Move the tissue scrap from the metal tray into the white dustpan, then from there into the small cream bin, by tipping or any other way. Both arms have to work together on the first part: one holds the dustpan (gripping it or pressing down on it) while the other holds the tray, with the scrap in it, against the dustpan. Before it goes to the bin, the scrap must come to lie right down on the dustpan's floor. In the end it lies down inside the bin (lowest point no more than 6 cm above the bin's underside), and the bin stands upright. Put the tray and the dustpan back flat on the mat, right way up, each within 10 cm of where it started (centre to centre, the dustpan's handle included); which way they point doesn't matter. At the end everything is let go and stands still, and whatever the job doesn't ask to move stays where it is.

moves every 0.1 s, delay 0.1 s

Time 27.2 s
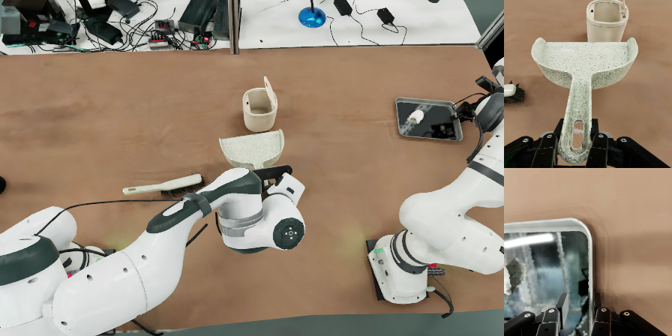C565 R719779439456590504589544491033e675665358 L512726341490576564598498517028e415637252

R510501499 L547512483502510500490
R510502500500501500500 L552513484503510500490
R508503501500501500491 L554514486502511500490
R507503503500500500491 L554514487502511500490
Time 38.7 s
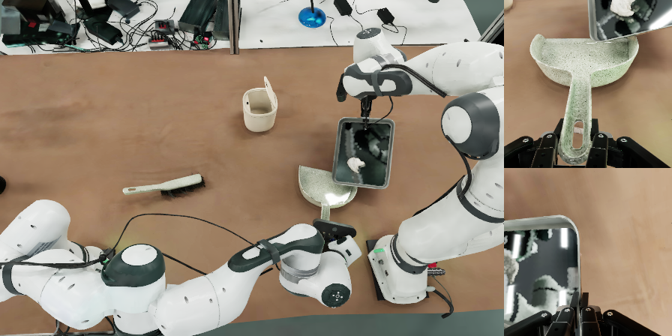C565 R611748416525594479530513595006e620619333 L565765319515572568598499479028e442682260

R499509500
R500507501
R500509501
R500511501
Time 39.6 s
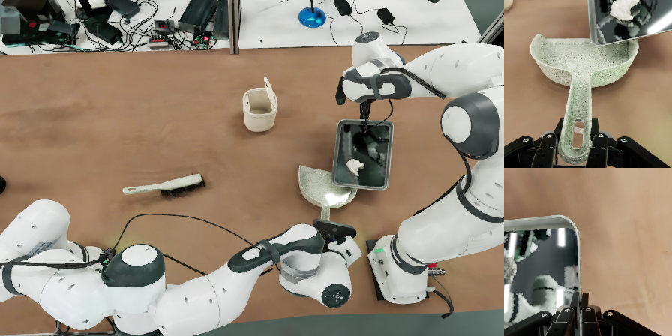C565 R611750416525595481528512595006e620620334 L565765318515572568598499479028e442682260

R500513501
R500511501
R500509501
R500509501
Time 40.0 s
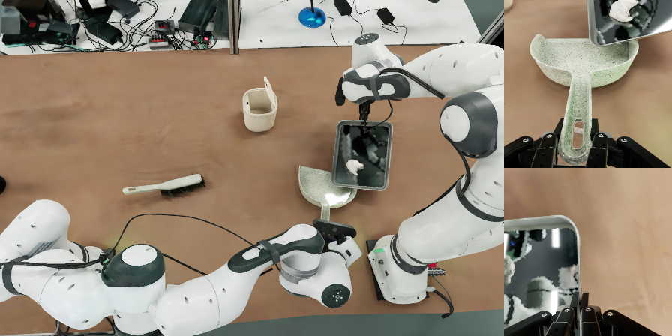C565 R611751416525595481528512595006e620620335 L565765318515572568598499479028e442682260

R500508501
R500508501
R500506500
R501504500
hold
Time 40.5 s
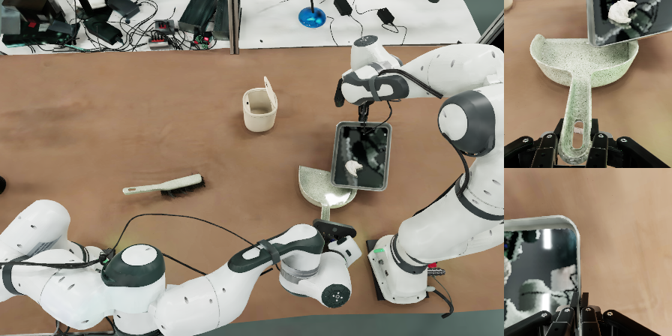C565 R611754416525595480528512595006e620621336 L565765318515572568598499479028e442682260

hold
R501497501
R501497501
R501497501
R501497501
R500497501
R500497501
R500497501
R500497501
R500497501
R499498500
R499498500
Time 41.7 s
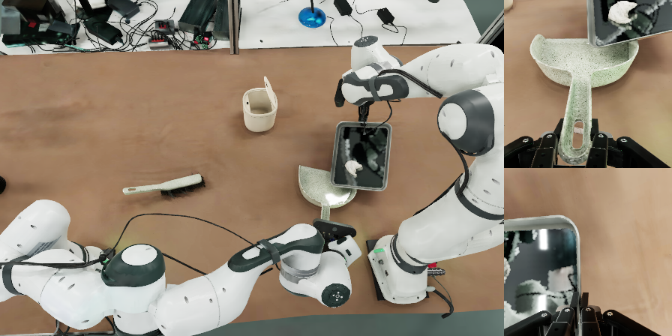C565 R611754416525595480529512595006e620621336 L565765319515572568598499479028e442682260

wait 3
R493484494504500493493
R486470490508500486493
R478460483511500481493
R470456476513501479493
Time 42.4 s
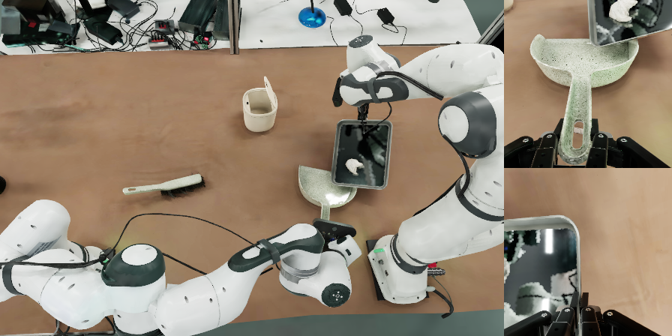C565 R610750417533593485529505596006e619620334 L565765319515572568598499479028e442682260

R468458471514501479493
R470461470514501478493
R471466470514501478493
R470470471514501479493
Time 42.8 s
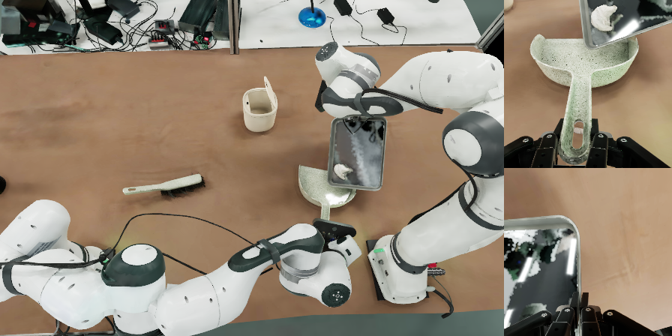C565 R600736411553585498528484595006e615616325 L565765319515572568598499479028e442682260

R468473472514500479493
R466474473514500479493
R464476475513500479493
R462479477513501479493
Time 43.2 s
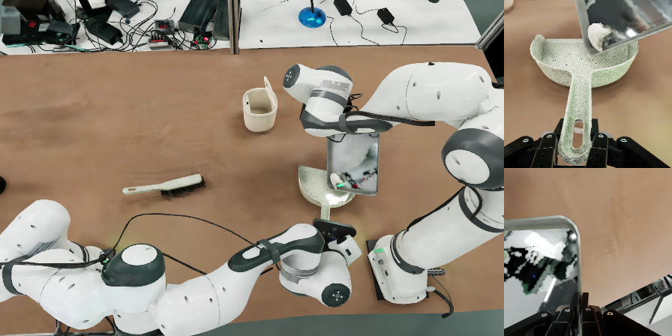C565 R590727402571570511521464591006e610616320 L565765319515572568598499479028e442682260

R469488485509501485493
R467495487508501484493
R465498486509502483493
R470501489507502485493
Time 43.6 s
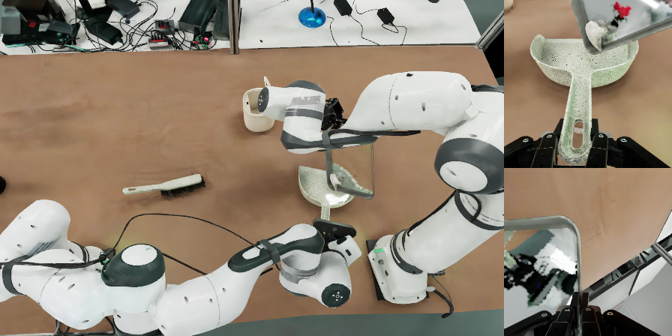C565 R582719395581555519514450585006e604617320 L565765319515572568598499479028e442682260

R464502486507501484493
R462500484508501483493
R468500486507502485493
R463502483508501484493
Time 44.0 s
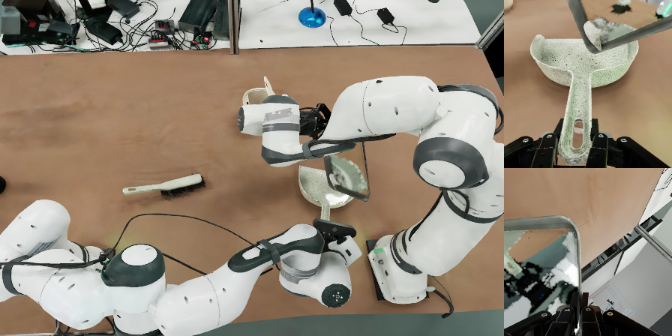C565 R574716390589540523506440580006e595622324 L565765319515572568598499479028e442682260

R460503481509501482493
R467504485507501485493
R465508484508501484493
R468509485508502484493
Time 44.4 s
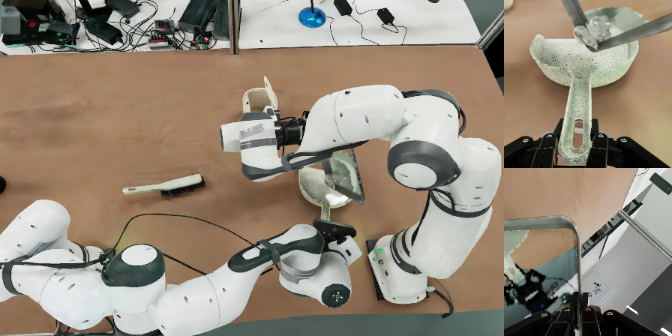C565 R565714384593524527497432573006e585630327 L565765319515572568598499479028e442682260

R470509485508502484493
R476510489505502488493
R478512491505502490493
R481511492504502491493
